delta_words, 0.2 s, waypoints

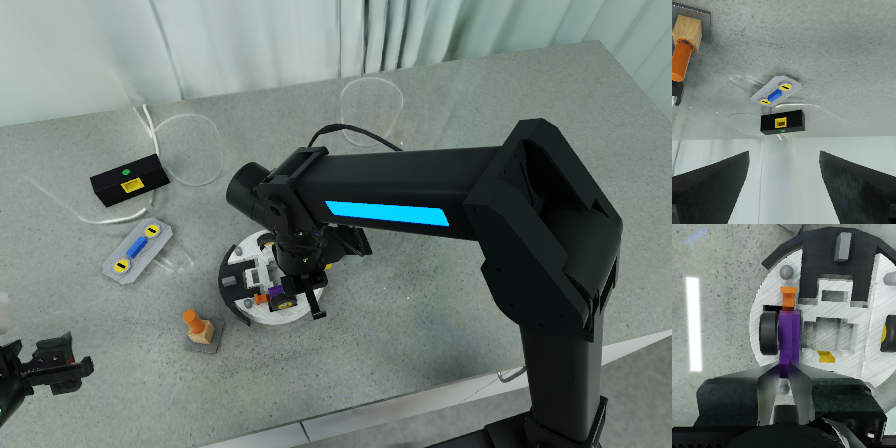R -52 603 262, -7 100 -2, -32 -1 95, 8. L -335 500 138, -13 70 70, -99 -1 -17, 54. Camera 713, 1 85 52, 100 -1 0

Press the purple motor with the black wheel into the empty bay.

R left 1 down 7 tipaway 1 cw 1 tipright 5 close 8 L right 0 tipaway 0 open 1
